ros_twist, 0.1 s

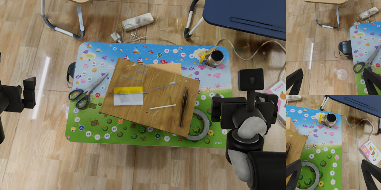R 576 -293 243, 71 -15 -68, 1 -98 22, 89. L 597 268 267, 76 11 -64, -2 -98 -20, 89. Base. Camera 416 -61 732, 31 1 -95, 4 -100 0

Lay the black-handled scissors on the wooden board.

right_twist: {linear: {x: 0.000, y: 0.000, z: 0.000}, angular: {x: 0.00, y: 0.00, z: 0.00}}
right_gripper: {position: 0.089}
left_twist: {linear: {x: 0.000, y: 0.000, z: 0.000}, angular: {x: 0.00, y: 0.00, z: 0.00}}
left_gripper: {position: 0.089}
cmd_vel: {linear: {x: 0.049, y: 0.011}, angular: {z: 0.00}}
